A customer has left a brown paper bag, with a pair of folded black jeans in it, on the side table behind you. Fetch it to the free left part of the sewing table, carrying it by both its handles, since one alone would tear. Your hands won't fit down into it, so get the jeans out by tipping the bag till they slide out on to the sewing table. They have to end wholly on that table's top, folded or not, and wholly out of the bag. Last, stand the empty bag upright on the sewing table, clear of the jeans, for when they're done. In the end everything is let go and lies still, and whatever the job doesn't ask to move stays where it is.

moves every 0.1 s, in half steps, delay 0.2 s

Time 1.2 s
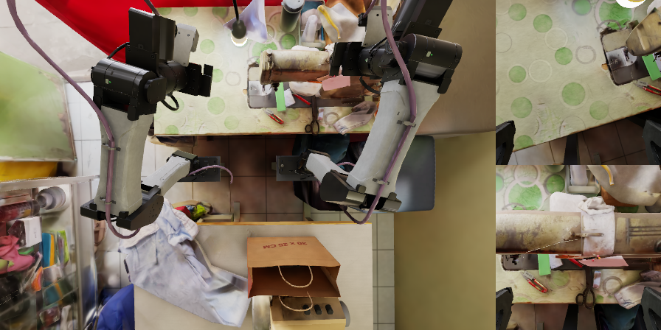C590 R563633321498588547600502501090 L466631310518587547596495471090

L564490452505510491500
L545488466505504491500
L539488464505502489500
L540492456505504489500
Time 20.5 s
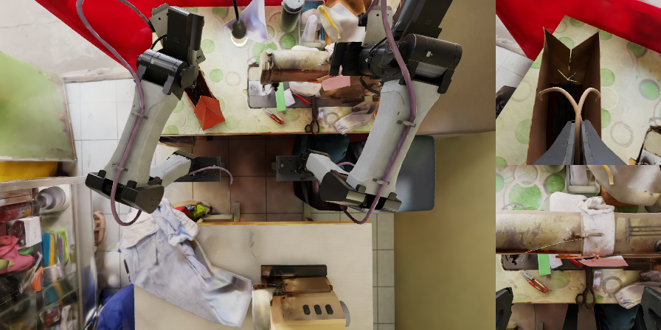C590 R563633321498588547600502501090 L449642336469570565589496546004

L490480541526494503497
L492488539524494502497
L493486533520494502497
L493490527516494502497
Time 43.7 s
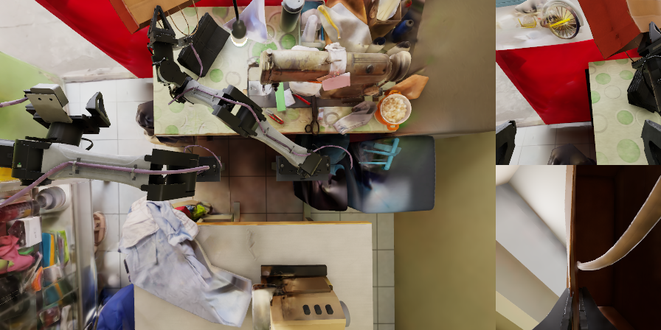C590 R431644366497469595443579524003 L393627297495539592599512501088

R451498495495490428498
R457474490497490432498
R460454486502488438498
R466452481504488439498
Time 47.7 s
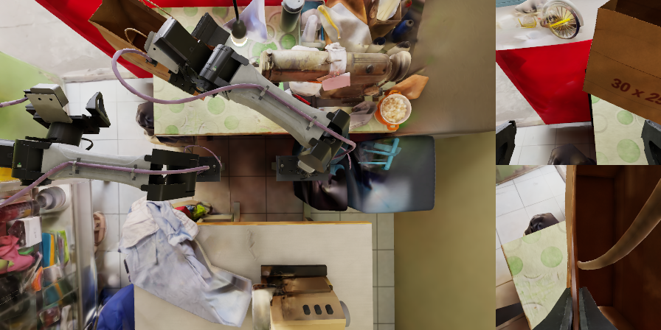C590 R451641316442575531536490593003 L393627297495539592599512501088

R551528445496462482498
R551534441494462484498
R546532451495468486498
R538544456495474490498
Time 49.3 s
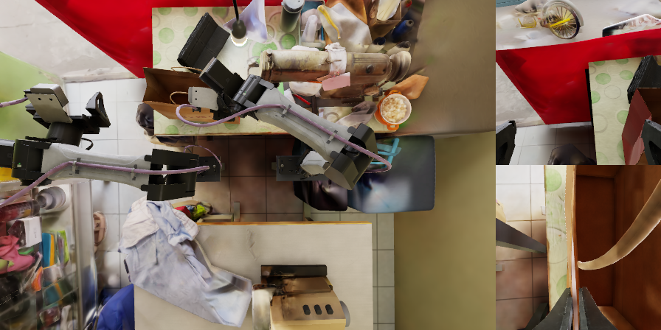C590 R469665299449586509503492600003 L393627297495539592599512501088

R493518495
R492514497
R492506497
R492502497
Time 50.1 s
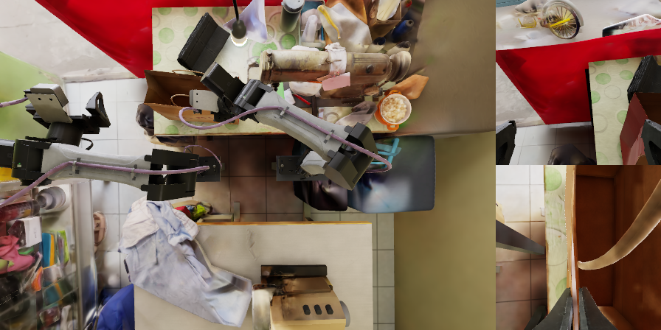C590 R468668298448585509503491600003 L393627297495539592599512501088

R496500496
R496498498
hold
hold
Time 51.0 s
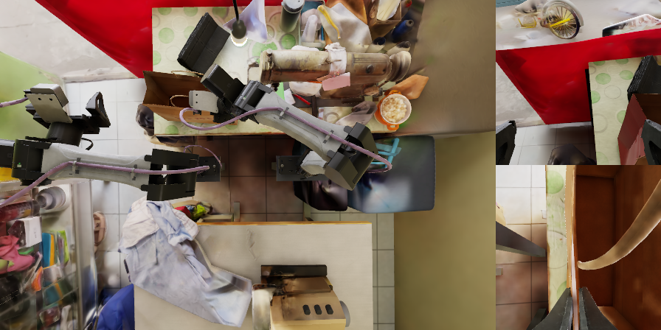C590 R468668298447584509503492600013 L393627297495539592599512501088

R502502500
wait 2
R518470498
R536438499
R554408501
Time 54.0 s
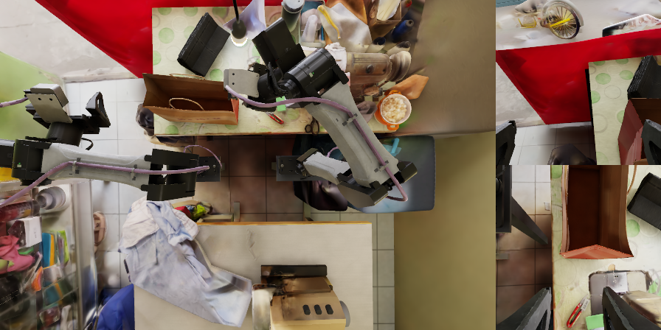C590 R495640299447584508502492600036 L393627297495539592599512501088

hold
hold
hold
hold
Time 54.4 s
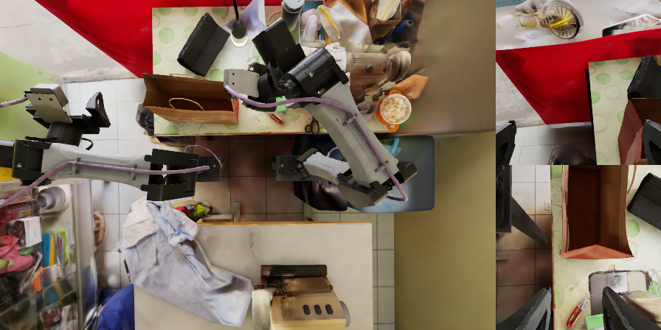C590 R495640299447584508502492600036 L393627297495539592599512501088

hold
hold
hold
hold
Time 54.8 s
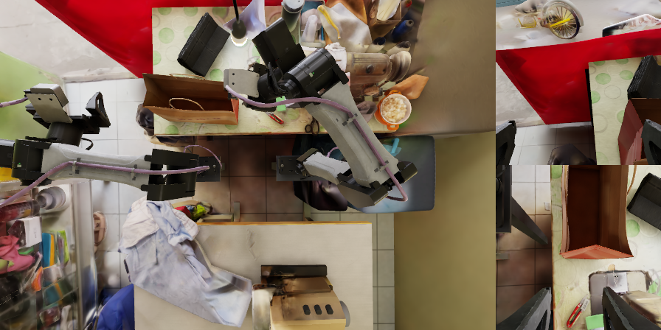C590 R495640299447584508502492600036 L393627297495539592599512501088

done
